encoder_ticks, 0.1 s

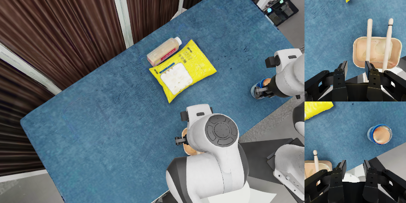R joints 5 -43 -1 -167 -1 124 -12, 297 -229 223, 0 0 -100, -47 -88 0, 36. L joints -9 -24 -24 -158 -11 136 -42, 319 61 183, 1 3 -100, -44 -90 -3, 36. Camera 362 194 1007, 17 -12 -98, -57 -82 0
2101,1564,2041,151,2040,3458,1908,36,1948,1775,1770,249,1918,3591,1571,36

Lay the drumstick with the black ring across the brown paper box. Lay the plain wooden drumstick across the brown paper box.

2101,1564,2041,151,2040,3459,1909,36,1927,1754,1785,240,1888,3573,1597,36
